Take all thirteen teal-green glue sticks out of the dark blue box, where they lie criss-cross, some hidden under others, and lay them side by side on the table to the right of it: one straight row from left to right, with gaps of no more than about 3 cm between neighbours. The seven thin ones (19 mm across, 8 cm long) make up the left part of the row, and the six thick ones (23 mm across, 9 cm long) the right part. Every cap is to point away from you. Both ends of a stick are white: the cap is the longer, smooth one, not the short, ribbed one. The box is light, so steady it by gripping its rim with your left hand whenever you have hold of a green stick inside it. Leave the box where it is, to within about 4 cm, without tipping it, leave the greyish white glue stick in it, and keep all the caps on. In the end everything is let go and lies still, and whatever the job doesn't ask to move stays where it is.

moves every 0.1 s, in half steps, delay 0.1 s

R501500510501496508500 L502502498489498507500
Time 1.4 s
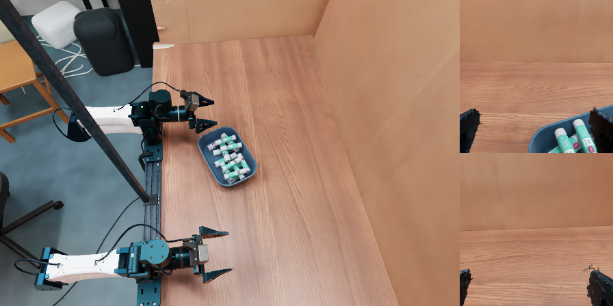C560 R501710295599504513513503401087 L487713418599508514514503401088

R502502520502494516500 L503502494479498514500
R504498539507488533492 L505502490455496528491
R507476553510484537492 L507482487437494532491
R512464561510486541489 L511474485420488537489
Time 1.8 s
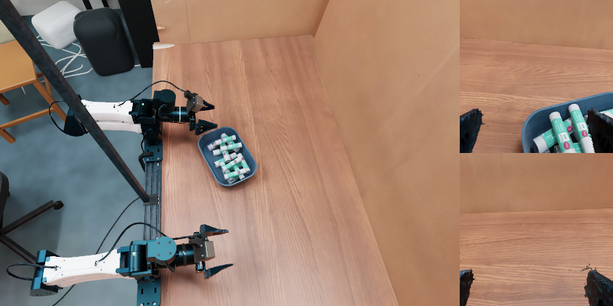C560 R501715299596521519518506402082 L488718417596525514516492402082

R518468566510486545493 L516474481412482540493
R523470571508488545490 L520476480408476539490
R529468573506490545493 L526476482406472537492
R530468583504492545491 L530478483406466537490
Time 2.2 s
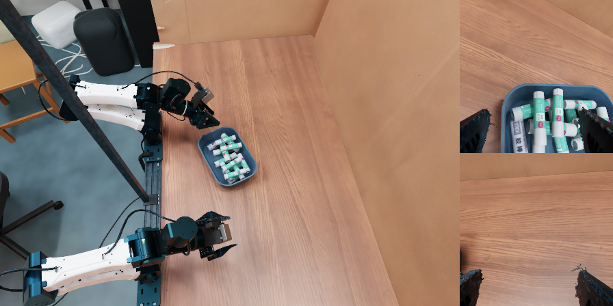C560 R503715311581550530526514404068 L489719416582557506534461415069

R534468588500492544494 L532480483408462539493
R533468596498494542490 L534480481410458540490
R533468600494494540493 L538480486414454540493
R528468607490496537491 L539482488416448540491
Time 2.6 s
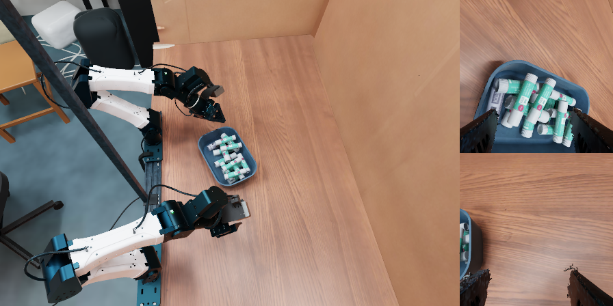C560 R506716326557576531529517406056 L491722415562578492564444448056

R528466611488496537493 L541484492420446543493
R519476616485496535490 L543484494422442543491
R513484618483498533493 L547484496426440543494
R501502617479498530491 L546488498427436545492
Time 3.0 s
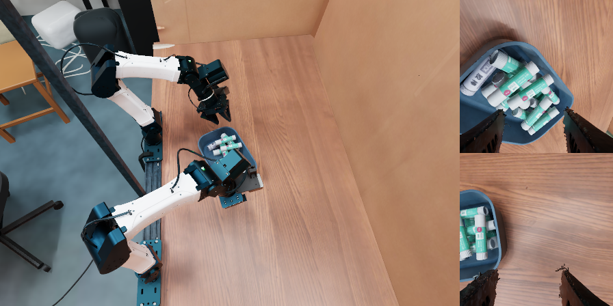C560 R507715343531592523531513406044 L495724414541587474589455492045

R495514614475498530494 L546492502427434547494
R490530602476500524492 L546496504429434547491
R491540594478500520495 L544500504429436549494
R496542564485502511500 L543510496432446534494
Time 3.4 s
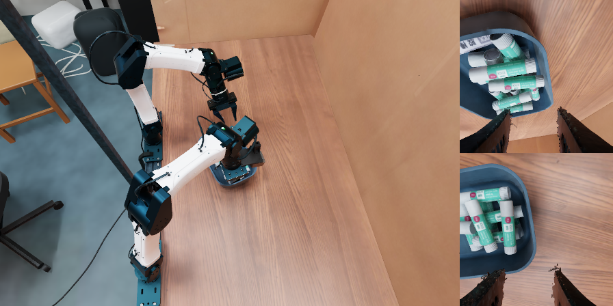C560 R504720361510599507534504406033 L500727415527585455593488534035

R504544545492504503500 L541518492438454518500
R506532523 L532520485449470503500
R508522517 L514526479458482500500
R509512513 L504518480470490499500
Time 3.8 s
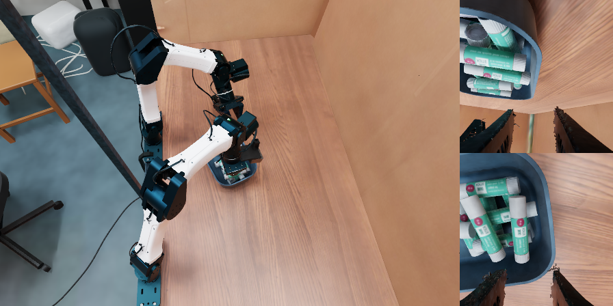C560 R503728366505600501533500406032 L505731415531574441584508553031

R504510504 L501506488480494500500
R500512502 L503498494486496501500
R500512502 L504498498490496499500
R500510502 L504500500492498499500
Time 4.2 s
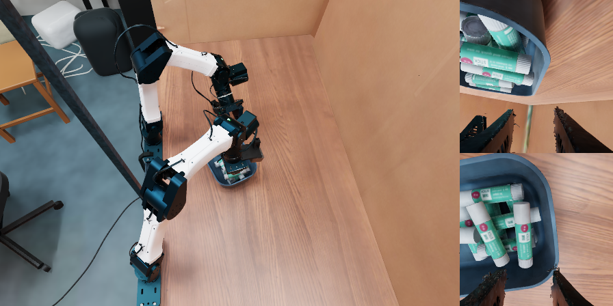C560 R504728367506600503533501405032 L505733413532570436583512554031

R500510502 L502500500492498501500
R500510502 L502502500492498501500
R500510502 L504500500494498499500
R500510502 L504498502494498499500
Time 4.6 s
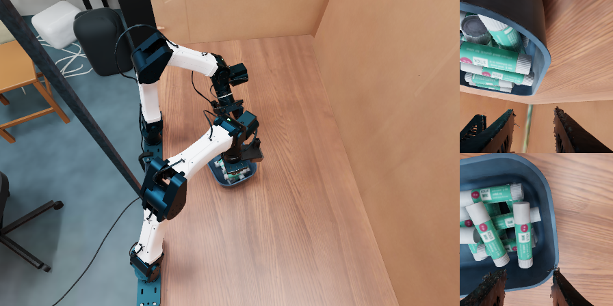C560 R504728367506600502532501405032 L505733413532569435583512554031

R500510502 L504498500494498499500
R500510502 L504498502494498499500
R500508502 L504498502494498499500
R502508500 L504498502494498497500
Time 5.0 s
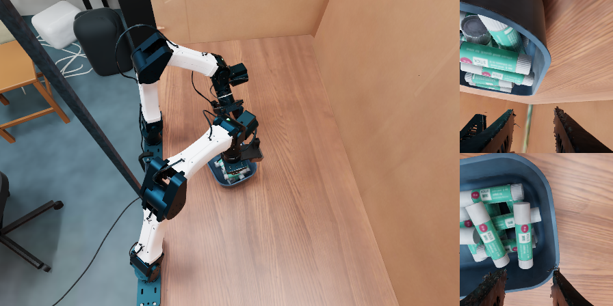C560 R504728367506600502532500405032 L505733413532569435583512554031

R502506500 L504498502494498497500
L504498500494498499500
L502498500494498499500
L502498500494498499500
R502508502 L511508489492496499500
R504512504500498498500 L520516480488496499500
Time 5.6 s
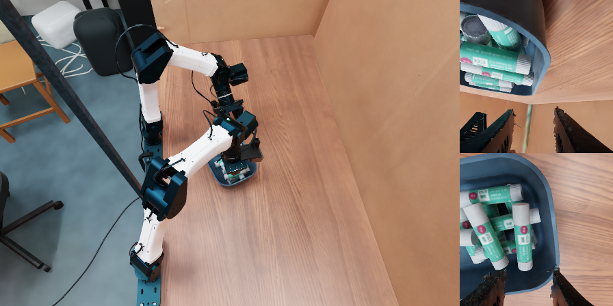C560 R504729368507600501532499405032 L506733413533569436583512554031

R503518506 L521528470488496503500
R503522508500498496500 L518538462487498507500
R503524508 L509544467489498507500
R501524506500496496500 L500546476491498507500
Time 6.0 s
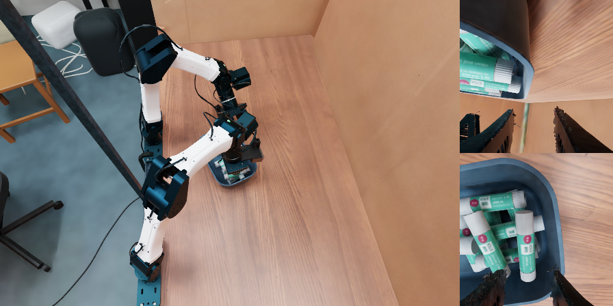C560 R505732369509600502533499405032 L510738411535568436582510556031

R503524506 L496544483491498507495
R501522506500496496500 L495542485491500505495
R501518506 L495536487491500505495
R500514504 L493530487493502505500
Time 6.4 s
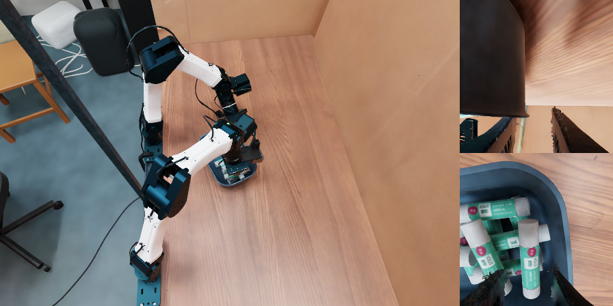C560 R506736371511599504533500406032 L510744410536568435582511557026

R500506502 L493518487494502503491
L495512487494502503492
L497508490496502502490
L499508492498502502492
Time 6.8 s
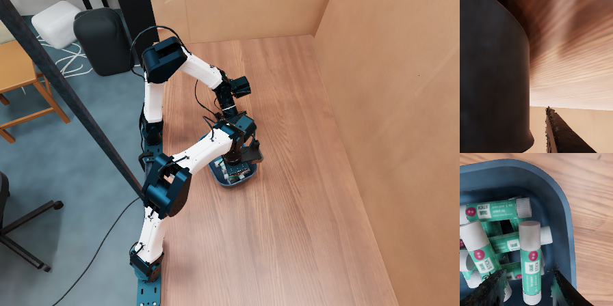C560 R506737371511599503533499406032 L510746409535567434581513557016

L499508494498502502493
L498508496500500502495
L498510496500500502495
L498510496500500502495
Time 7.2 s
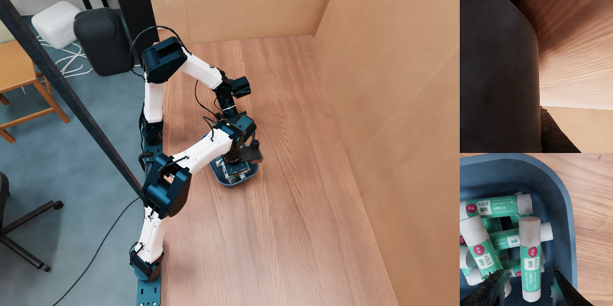C560 R505737371511599503534499406032 L510746409535567434582513556005

L498510498
L498510498
L498510498
L498510498502500502505
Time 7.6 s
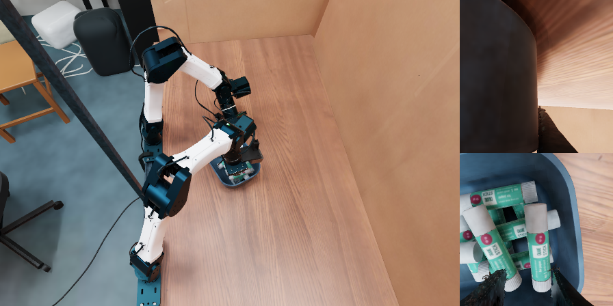C560 R505737371511599503534499406032 L510746409535566434582513556004

L498510498
L498510498
L498510498
L498510498
L498510498
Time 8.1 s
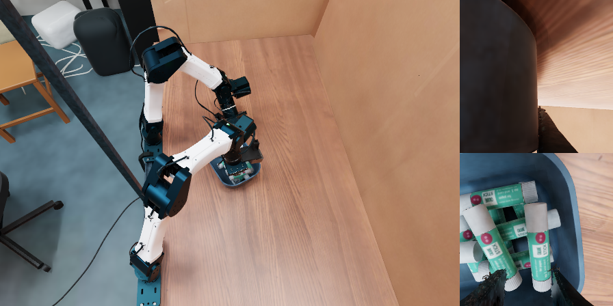C560 R505737371511599503534499406032 L510746409535566434581514556004

L498510498
L496510498
L496510498
L496510498
L496510498
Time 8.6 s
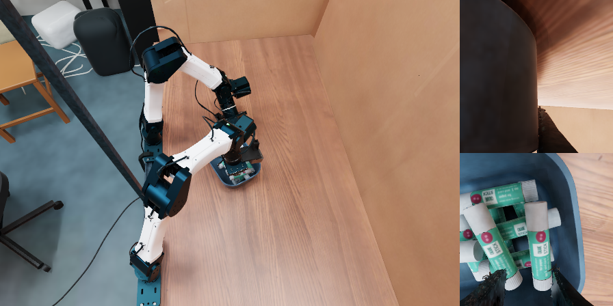C560 R505737371511599503534499406032 L510746409535566434581514557004

L496510498
L496510498
R510504497500494500500 L496510498
R519508492500490500500 L496508498
R523520490500488500500 L496510498
R523530490500486500500 L496510498
R517536488500490502500 L496510498
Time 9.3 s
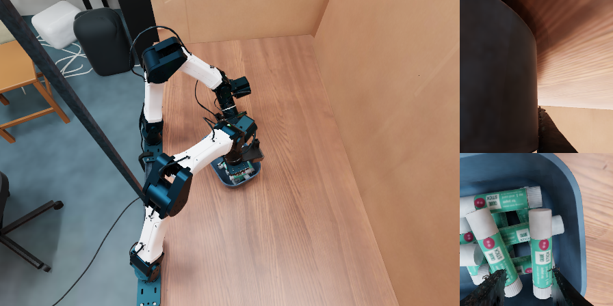C560 R507739372512599505539499408032 L510746409535566434581514557004

R509536489498494504500 L496508498
R503528492 L496510498
R503522494 L496510498
R505514494502502502495 L496510498
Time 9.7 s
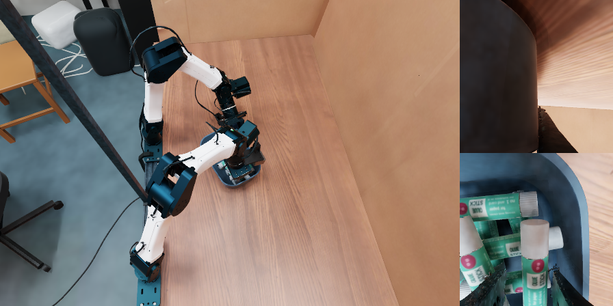C560 R508743371512599504543498410032 L510746409535566434581514557004

R503510494502502502495 L496510498
R503506494502502504490 L496510498
R503502494502502504490 L496510498
R505502494502502504490 L496510498
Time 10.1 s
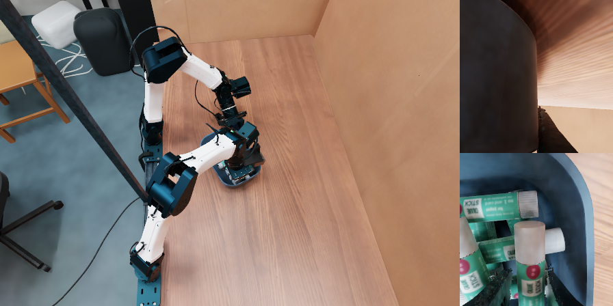C560 R508745371512599504543498410022 L510746409535566434581514557004

R505502494502502502490 L496510498
R505502494502502502491 L496510498
R505502494502502504495 L496508498
R505502494502502504495 L496508498
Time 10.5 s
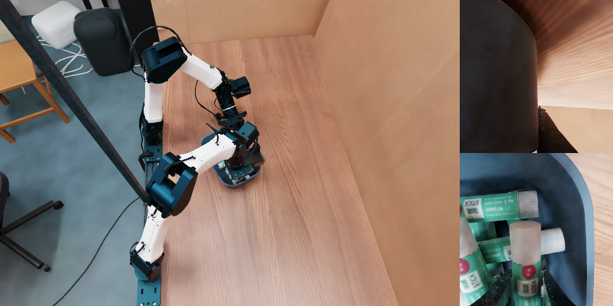C560 R508745371512599504543498410018 L510746409535566434581514557004

R508466501506502501495 L496510498
R513432507510502497505 L496508498
R515410509511502495500 L496510498
R519392514515502491500 L496510498
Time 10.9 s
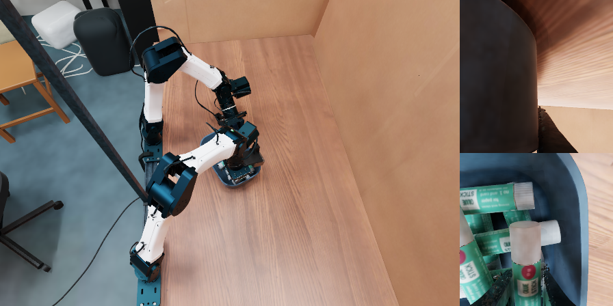C560 R508743370511599502543497410018 L510746409535566434581514557004

R500398480513512495500 L496510498
R479404442508522499500 L496510498
R461420402510536501500 L496508498
R448446374510548501500 L496510498
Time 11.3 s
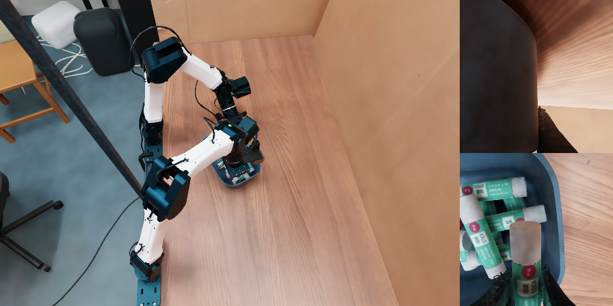C560 R505733365510599502540497408018 L510746409535566434581514557004

R444480370510550503500 L496510498
R447500382510550503500 L496510498
R463542428506536505500 L496508498
R479574472503522506500 L496508498
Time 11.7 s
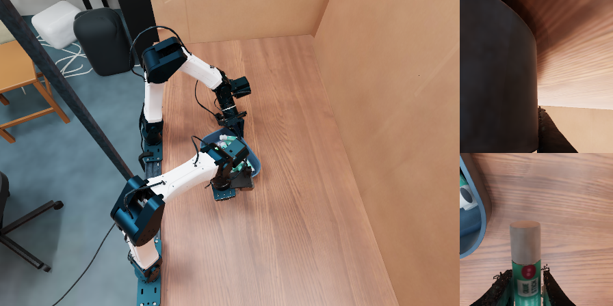C560 R496733344509600499519498402018 L510746409535566434581514557004

R490588497504512504500 L496508498
R490588499501508506500 L496510498
R490570499499506506500 L496510498
R492550501501506506500 L496510498
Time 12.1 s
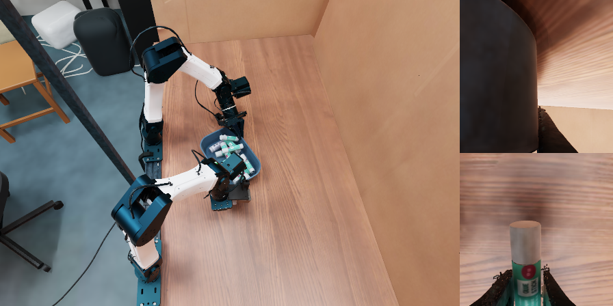C560 R494747342509600499513498401018 L510746409535566434581514557004

R496534504502504504500 L496510498
R495528506 L496508498
R493518505 L496510498
R494508503 L496508498
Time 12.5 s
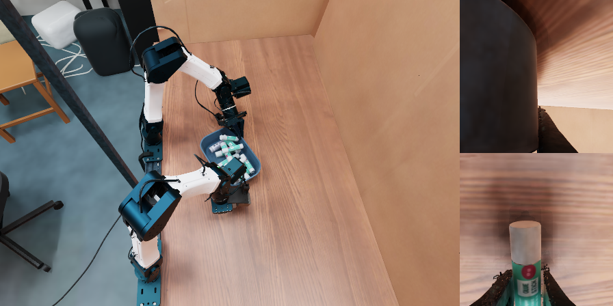C560 R494754342508600498513497401018 L510746409535566434581514557004

R494500503 L496510498
R496500504 L496510498
R495498506 L496508498
R496498504 L496510498
R496498504 L496510498
R496498504 L496508498
R496498504 L496508498
R496498504 L496510498
R496498504 L496510498
R498498504 L496510498
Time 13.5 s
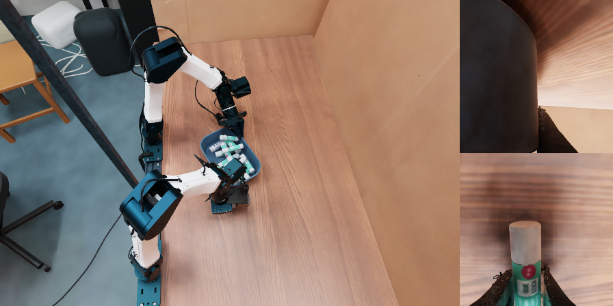C560 R494755343507600499512498401018 L510746409535566434581514557004

L496510498
L496510498
L496510498
R500504500 L496510498
R500510500 L496508498
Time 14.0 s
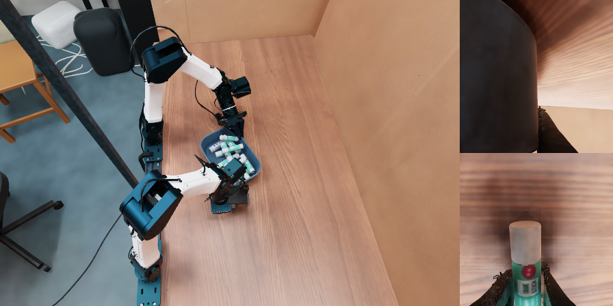C560 R494755343506600499511499401018 L510746409535566434581514557004

R500508500500498500514 L496510498
R500506500500498500508 L496508498
R500504500 L496510498
R498504498 L496510498
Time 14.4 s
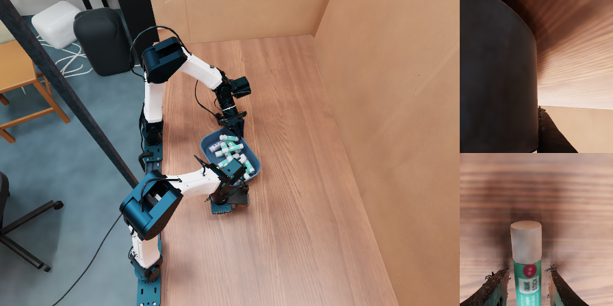C560 R494755343507600500511499401027 L510746409535566434581514557004

R498504498 L496508498
L496510498
L496510498
R509466511504496496500 L496510498
R520430522509494491500 L496510498
R522398522509496491500 L496508498
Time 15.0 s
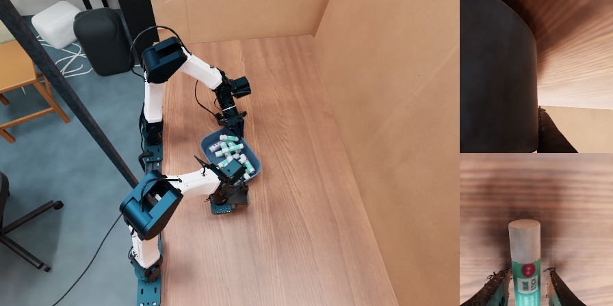C560 R493755342506600499511498401026 L510746409535566434581514557004

R526374527513496487500 L496510498
R518350524513490487508 L496510498
R510334519509482491508 L496510498
R512376541503450494507 L496510498
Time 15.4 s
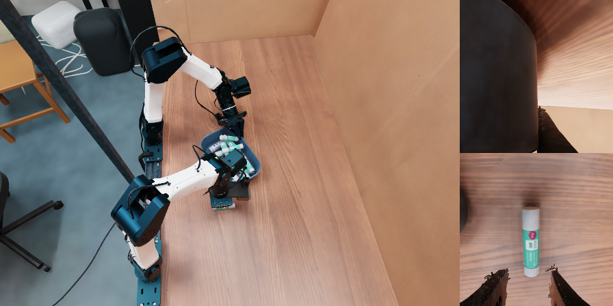C560 R494741343506600499512498401029 L510746409535566434581514557004

R518424564500418498500 L496510498
R513470570490394501500 L496510498
R512496565482384504500 L496510498
R512496563482378500500 L496508498
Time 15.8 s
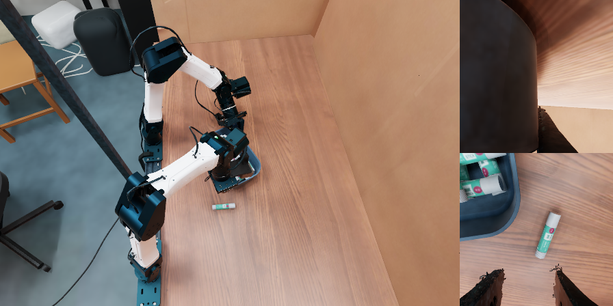C560 R495727352504600498548496412036 L510746409535566434581514557004

R516488566486376497500 L496510498
R516486564485376491500 L496510498
R518488564485376489500 L496508498
R520490562483376486505 L496508498
